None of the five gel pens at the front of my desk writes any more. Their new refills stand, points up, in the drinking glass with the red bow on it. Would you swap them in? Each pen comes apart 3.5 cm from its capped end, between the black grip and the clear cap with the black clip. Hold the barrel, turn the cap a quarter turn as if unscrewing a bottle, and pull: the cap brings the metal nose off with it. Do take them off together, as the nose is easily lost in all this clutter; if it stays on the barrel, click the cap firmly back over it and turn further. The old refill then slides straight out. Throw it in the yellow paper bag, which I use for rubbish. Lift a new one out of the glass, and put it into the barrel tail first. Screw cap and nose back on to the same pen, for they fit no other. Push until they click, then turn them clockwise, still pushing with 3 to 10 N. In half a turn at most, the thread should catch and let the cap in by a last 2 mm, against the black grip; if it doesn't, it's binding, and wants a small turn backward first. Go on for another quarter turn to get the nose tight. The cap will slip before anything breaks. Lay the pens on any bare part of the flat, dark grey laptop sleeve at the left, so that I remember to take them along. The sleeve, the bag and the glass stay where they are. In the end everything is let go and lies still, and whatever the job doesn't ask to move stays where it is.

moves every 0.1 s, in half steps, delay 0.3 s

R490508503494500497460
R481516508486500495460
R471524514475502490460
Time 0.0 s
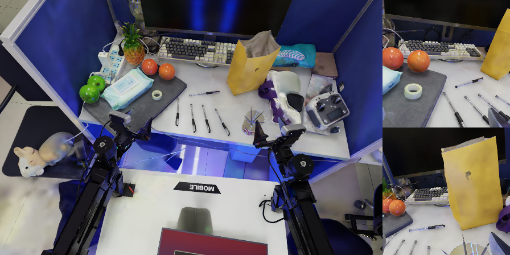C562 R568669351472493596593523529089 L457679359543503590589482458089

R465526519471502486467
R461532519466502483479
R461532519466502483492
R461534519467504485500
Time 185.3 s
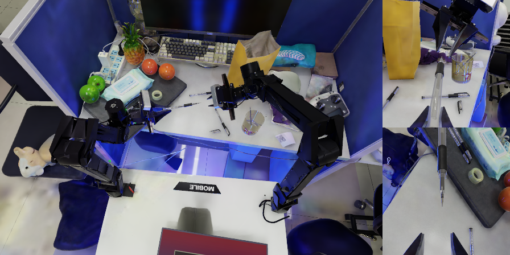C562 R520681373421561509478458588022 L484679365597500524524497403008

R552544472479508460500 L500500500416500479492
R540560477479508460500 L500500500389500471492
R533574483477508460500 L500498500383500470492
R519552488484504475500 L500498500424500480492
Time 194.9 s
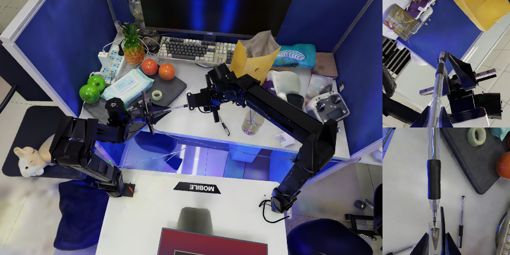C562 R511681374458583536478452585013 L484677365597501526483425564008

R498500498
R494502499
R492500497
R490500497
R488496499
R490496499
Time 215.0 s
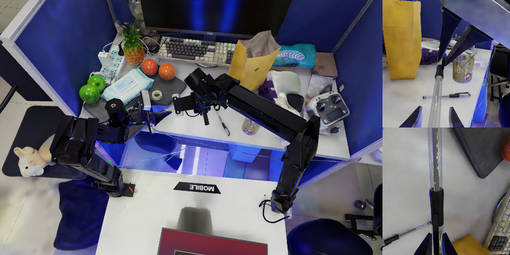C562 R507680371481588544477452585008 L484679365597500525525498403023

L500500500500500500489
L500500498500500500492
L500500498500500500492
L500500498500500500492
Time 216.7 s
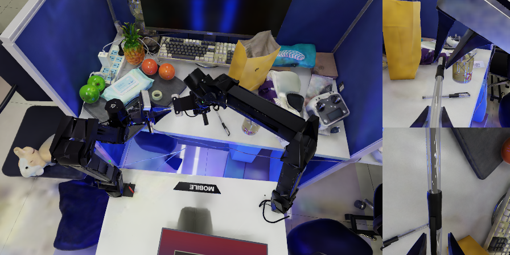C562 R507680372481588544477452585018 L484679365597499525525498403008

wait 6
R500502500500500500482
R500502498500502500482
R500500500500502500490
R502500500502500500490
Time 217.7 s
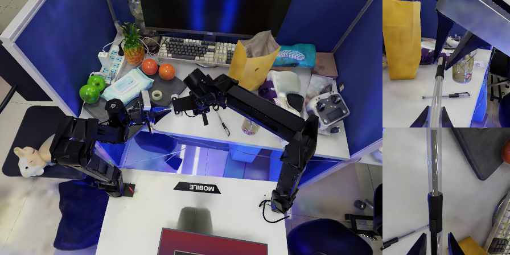C562 R507681372481588544477452585014 L484679365597499525525498403009

R502500500502500500490 L500500500455500490492
L500498500410500477492
L500498500381500468492
L502498500373500464492
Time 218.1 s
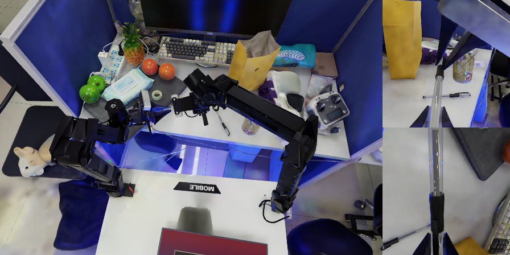C562 R507682372481588544477452585010 L483680365597500525525491404009

L502496500371502465492
L500498500371502465492
L500498500371502467492
L500496498371502467492
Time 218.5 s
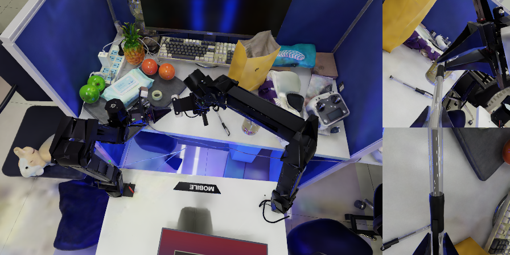C562 R507681372481588544477452585010 L484679365597500526519431430009

L502496498369502465492
L502498498369502465492
L500498500371502465492
L500498498371502465492
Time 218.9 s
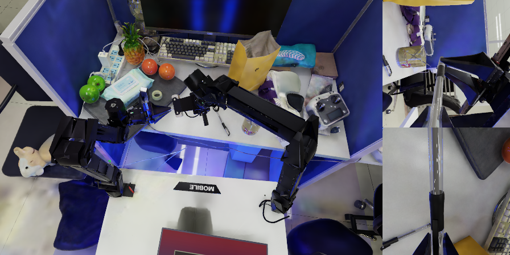C562 R507681372481587545477452584010 L484678365596500527497401512008

L502496498416502477492
L502496498463502489492
R520502504 L502496498492502497492
R543502510 L500496498
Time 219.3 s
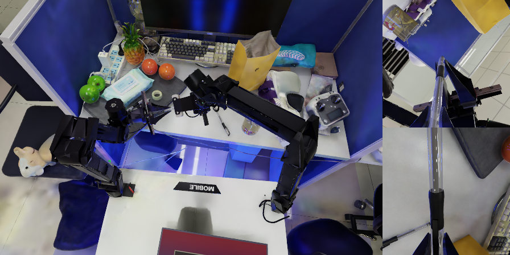C562 R507681372482587545477451584010 L483678365596501527481431569008

R568502516
R588500523500504494490
R563498515
R539518487
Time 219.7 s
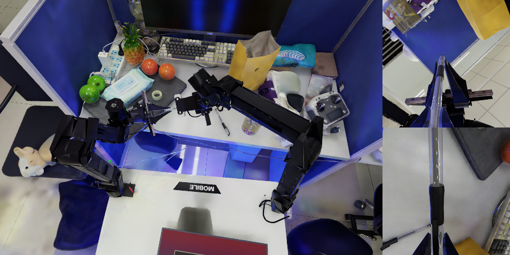C562 R511681373479587544477452584010 L484677365596501526479439577008

R529540463
R527544460
R520548470492498501490 L500500502535500509492
R516556475484498499490 L500500502570498518492
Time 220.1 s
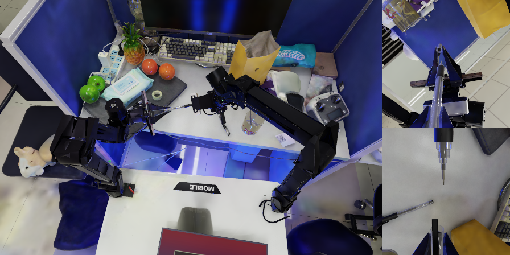C562 R524684373483588544478453585010 L484677365597500526480439576008

R514554477482500498490 L500502500578498522492
R511560483473500494490 L500502500594500524492
R505564488467500493490 L500502500611500529492
R505568490461500489490 L500502500625500534492
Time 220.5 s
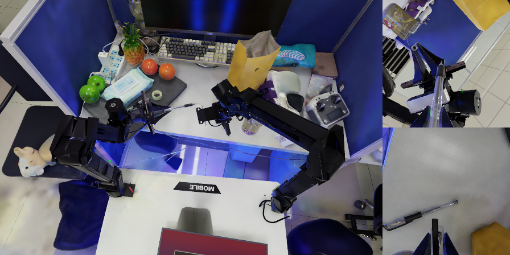C562 R528693367483591539477458588010 L484677365597500526484421559008

R503562490459500489490 L500500500629500533492
R501562490459500491490 L500502500629500533492
R503558488463500491490 L502500500619500532492
R503540488473500494490 L502500500586500523492
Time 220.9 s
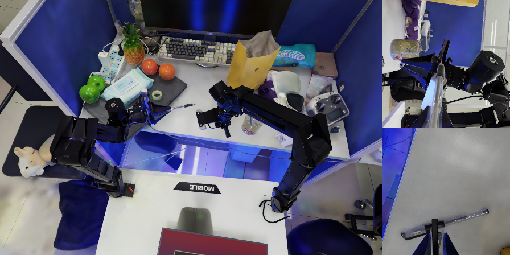C562 R529706365489598517476480595010 L484678364597500526503401487008

R501532490484498497490 L500502500570500518492
R499528492488498499490 L500502500564500517492
R497530492490500499490 L500502500559500515492
R498524494492500499490 L502502498549500512492
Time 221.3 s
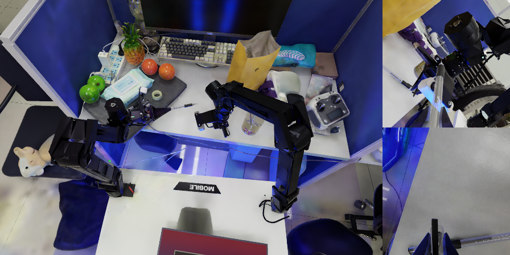C562 R530714364493600502476496597010 L484678365597500525516423438009

R498520496 L502500498539500511492
R498514494 L500502498529500508492
R498514494 L500502500541500511492
R498516494 L502502500559500515492
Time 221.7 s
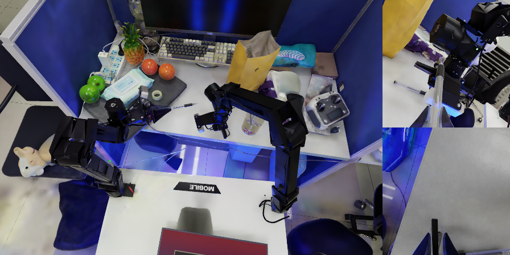C562 R530719364495600498476501597010 L484679365597500525521449416009

R499520492 L502502498574500520492
R499516492 L500502498559500515492
R500510494 L500502498533500509492
R500506494 L502502498512500503492
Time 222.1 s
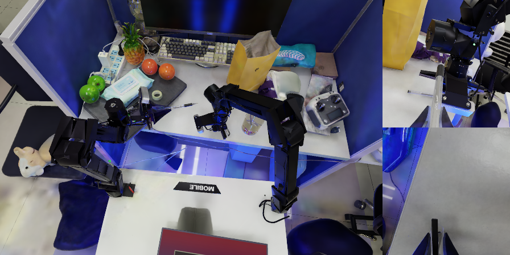C562 R530721364495600498476500597010 L483679365597500525524477406009

R499504492 L502504498
R499504492
R501504494
R501504494
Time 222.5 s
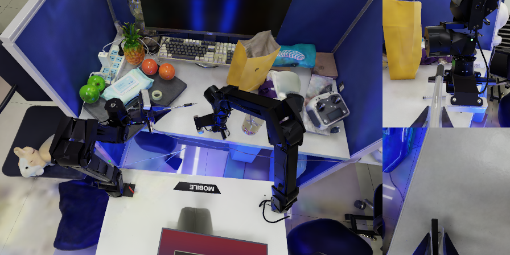C562 R530722364495600498476500597010 L483679365597499525525497403009

R501502494
hold
hold
hold
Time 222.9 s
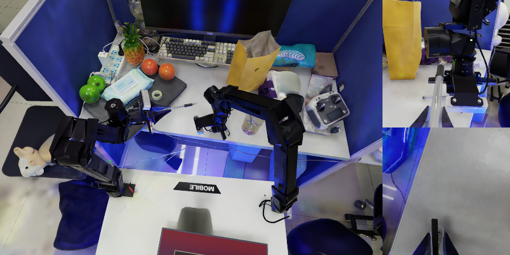C562 R530723364494600497475501597010 L483679365597499525525497403009

hold
R500500500500500500514
R500500500500500500512
R500500500500500500510
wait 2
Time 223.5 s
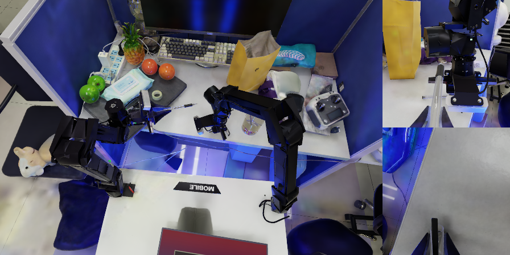C562 R530723363494600497475502597020 L484679365597500525525497403009

hold
R502476502500500502500
R502452502502500504500
R500424504515498515500
R497410506526496524500
R495418506532494527500
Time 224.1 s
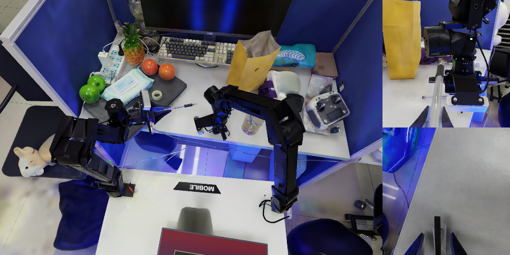C562 R530720363494600496476503597021 L484679365597500525525497403009

R491430509535494529500
R489434511535494529500
R487428515535494531500
R476418524537494531500
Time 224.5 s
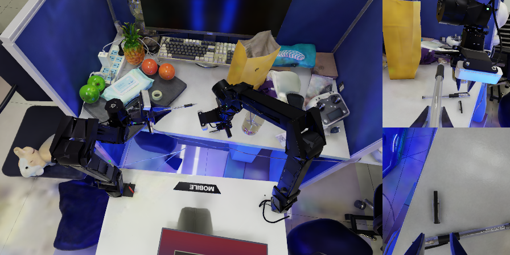C562 R530707363481598510475486596021 L484679365597500525525497403009

R468410529537494531500
R446412545526496522500
R430416556515498513500
R431446538508498505500
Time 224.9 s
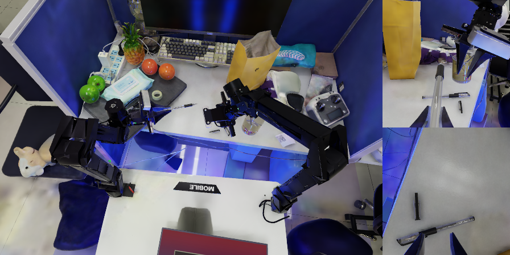C562 R528694365464589528477463590021 L484679365597500525525497403009

R449476512
R462490501
R468488505
R478488506
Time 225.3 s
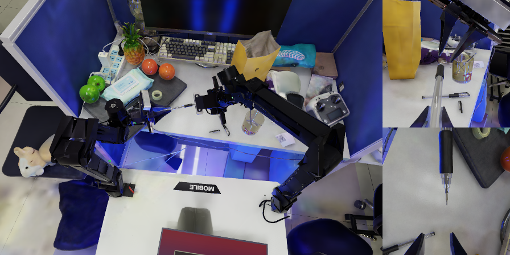C562 R515682372456583534478453586021 L484679365597500525525497403009

R482492505
R484492503
R482492503
R480490504
